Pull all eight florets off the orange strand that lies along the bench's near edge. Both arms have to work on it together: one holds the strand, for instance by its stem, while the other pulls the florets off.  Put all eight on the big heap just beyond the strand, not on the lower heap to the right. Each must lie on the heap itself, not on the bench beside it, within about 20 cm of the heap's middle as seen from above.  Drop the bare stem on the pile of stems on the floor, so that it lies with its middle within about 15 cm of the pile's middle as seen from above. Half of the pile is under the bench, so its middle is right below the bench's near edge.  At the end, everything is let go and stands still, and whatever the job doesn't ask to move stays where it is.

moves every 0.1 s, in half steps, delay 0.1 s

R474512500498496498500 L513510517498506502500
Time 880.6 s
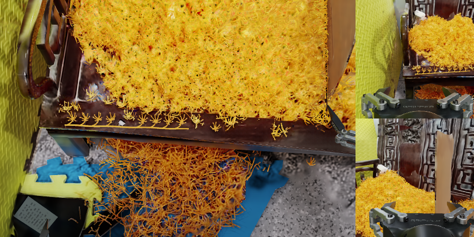C573 R579763343462523589592501539104e596749188 L425768287510557582599502487104e457732147

R450522501496492496500 L526522536496510504500
R432526502496488494500e532492508 L533526546496514504500e424508521
R430526501496488494500e541490513 L537528548496516504500e416506525
R428530497494486494500 L537534546496518506500
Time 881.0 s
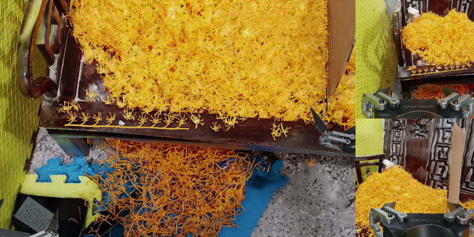C573 R570768343458527587590498544104e599748189 L429772294514559579598504480104e448734150

R452520499496490496500 L524522532498512504500
R454518503498490496500 L524522532496512504500
R442528502495488492500 L529528542493516508500
R432532500493484492500e526504532 L535528550493520508500e412508558
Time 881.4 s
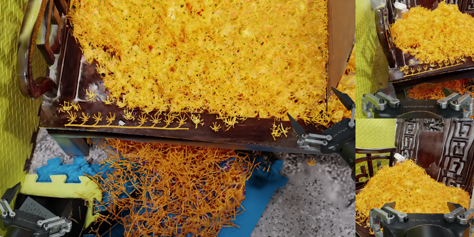C573 R559773343453531582586496551104e603748193 L435777301520562576595507469104e436737157

R454516501496490496500e523500524 L524520534496514504500e433498540
R456520501496490494490 L522522531496514506487
R440530500495486492490 L531530542494516506487
R430530501495484492493 L535530550493520508490
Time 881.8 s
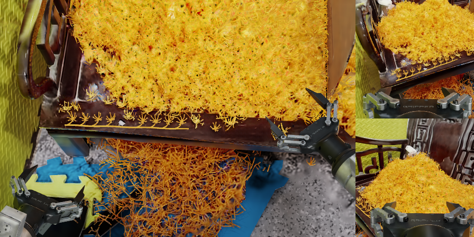C573 R548778343447537577581493558099e606750198 L441782309526566571591509459097e423738167

R454520501496490496500 L522520533496514506500
R454520501496490496491 L518522529496514506489
R444530500495486492491 L528528536494518506489
R432530500495484492494 L529528542493520508492e422468589
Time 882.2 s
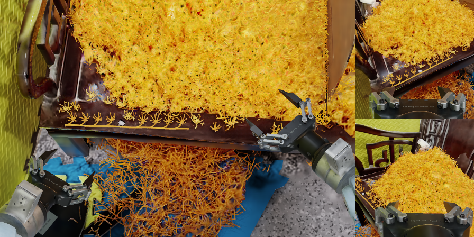C573 R537783343443542571575492565090e607752205 L447786317531569565585511448085e409736180

R456520501496490494500 L514520529495512508500e446472563
R454520501494488494491 L516520527495514508489
R442528500493484490491 L526526534493520508489
R442524502495484492494 L520522537493520508492
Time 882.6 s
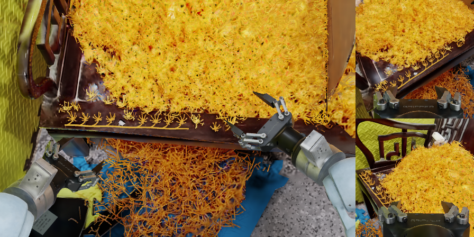C573 R527788343439548563568490573081e607754214 L452791324535573558577513438074e399732195

R442528500493482490490 L518524537491522509488e474488587
R440534500491478487491 L522530537491528511489
R458518503496486494494 L508520527495518508492
R468522504495486492490 L508518527493518508487
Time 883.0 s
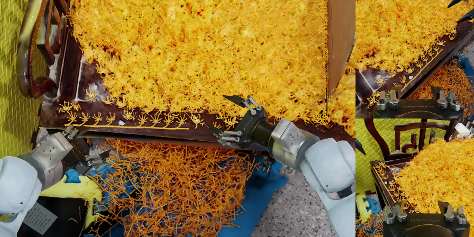C573 R515793343435555553557490581070e607756226 L456796330539579548564513425060e394731212

R458532497491480487491 L518528525491526511489
R458528503493476486485 L518526533491530511482
R462530502491476485490 L514526527489530511487
R472530504491476483486 L508524527491530511482
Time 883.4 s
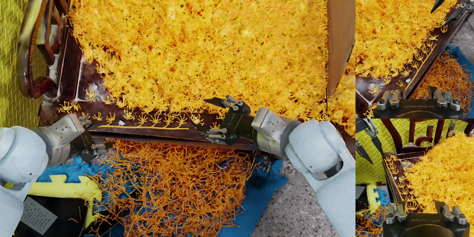C573 R507799342434563540544490589056e607756239 L460801334542584534548512413043e395730226

R474526504491476485490 L509522523491530511488
R480524505491478485485 L505520518491530513482
R484524503491478485490 L505518518491528511487
R492514503495486490494 L501510512493516508492
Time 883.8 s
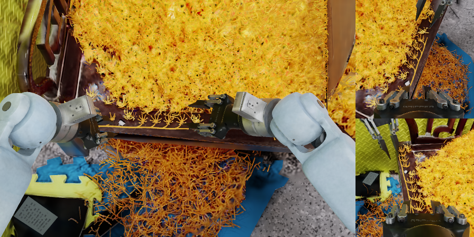C573 R502803342435572523527493596039e606754255 L462805338540589519526509404022e397729241

R496514504495488490500 L499510510493516508500
R492516497493482490500e481492545 L501512508493524510500
R494510504497486492500e482494535 L503508510495518508500
R492508503496490494500 L499508508496514506500
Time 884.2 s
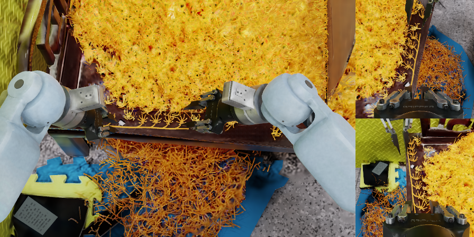C573 R501806343439578513515495599036e604752265 L463807340537592509511506401018e401727251

R492510499495488492500 L500510506494516506500
R490508501494488494500 L504508506494516506500
R490508501496490494500 L501508508496512506500e508478537
R492512501496492494500 L499510508498510506500e504476532
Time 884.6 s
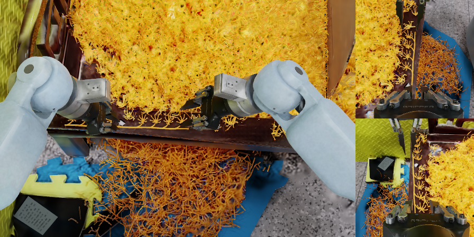C573 R500807343442581506507498600036e601750271 L464809340535594502500502400018e404725258

R492506499498494496500 L496508506498508506500
R498504500
Re490506497
Re490506495
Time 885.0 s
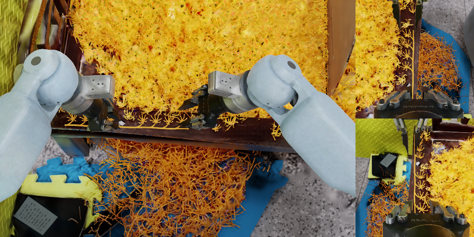C573 R499808343444583503504499600036e600749274 L464810341532595499496500400018e404723262

hold
hold
hold
hold
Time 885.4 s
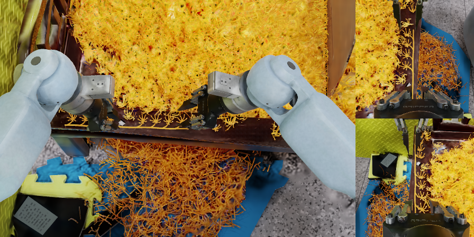C573 R499809343444583503504499600036e599749274 L464810341532595499496500400018e405723262

hold
R500504502 L516508503500500498493
R502508502 L532518508500500496493
R504510502 L532528506500500496495
R504510502 L522534503
R502508502 L510534501500500498500
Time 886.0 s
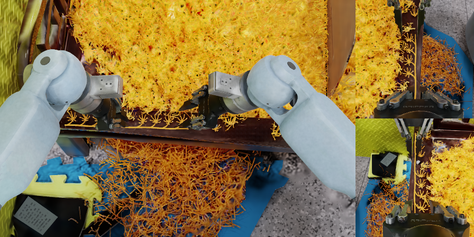C573 R499810343444583503504499600036e599749274 L469813343534594499495501400011e407725263

R502508502 L506530498e506500506
R502506502 L500518498e500494506
R502506502e488510493 L496514500498500500500
R500504502e487510491 L498514502
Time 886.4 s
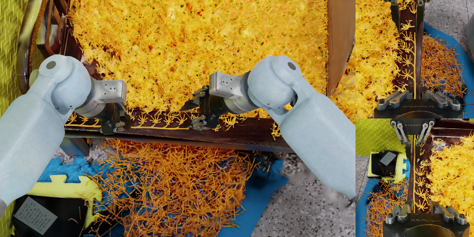C573 R500811343444583503504499600036e598750273 L470818342535594499495501400011e409726264

R498504500 L498514500
R502504500 L500512498
R502504500 L500512500
R502504500 L502512500
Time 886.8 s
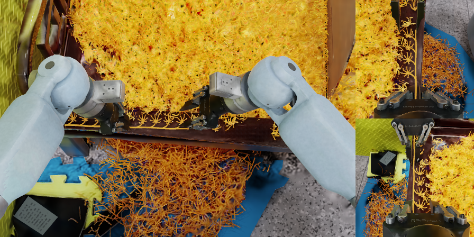C573 R500812343444583503504499600036e597751272 L469820343535594499495500400011e409726265

R502506502 L502510500
R502506502 L500508498
R502504502 L500508496500500500488
Re488508495 L500508496500500500488
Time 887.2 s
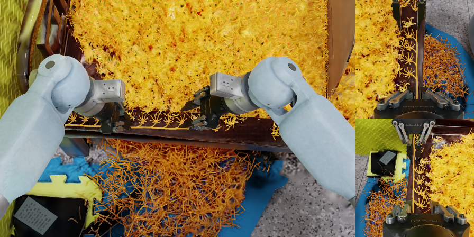C573 R500813344444583503504499600036e597751272 L470821343535593499495501400008e410726265

Re488508493 L498506496500500500495
L498502496e494490502
L500502496e494490502
L498502496
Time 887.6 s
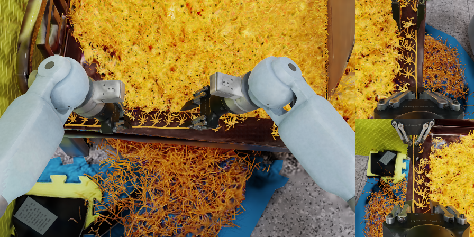C573 R500813344443582503504499600036e596752271 L470821343536593499495501400003e409726265

L498502496
L498502496
L498502496
L498502496
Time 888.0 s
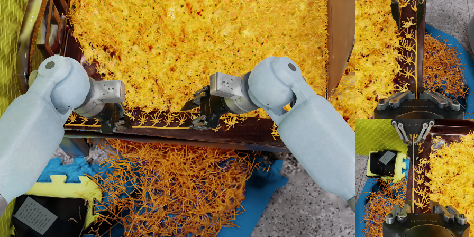C573 R500813344444583503504499600036e596752271 L470821343536593499495501400003e409725265

L500502496
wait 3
R498516500500498502500
R498534500
R502530498
R502516498
R500502500500500500465
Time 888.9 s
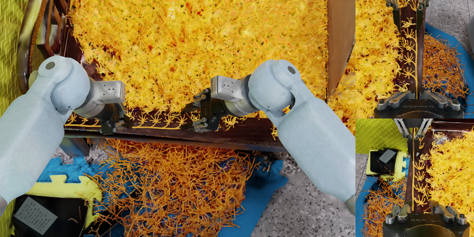C573 R500818344443582502503499600036e595753271 L470821343536593499495501400003e409725265

R498494500500500500465
R498466500500500500477
R498440502500500500483
R498452506502500500483
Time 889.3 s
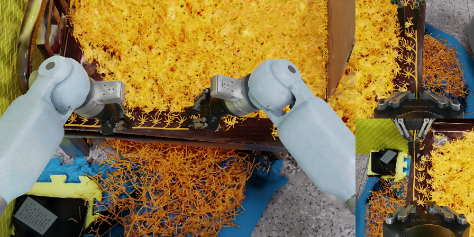C573 R500815343443582502503500600019e595752271 L470821343536593499495501400003e409725265

R500480506502500500483e496502500
Re494504496
hold
hold
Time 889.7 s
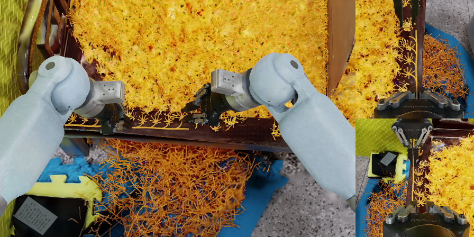C573 R500810344443582502503500600019e595752272 L470821343536593499495501400003e409725265

R486484523506500494490
R475470544513500491490
R471470538512498495490
R475476538508500495490
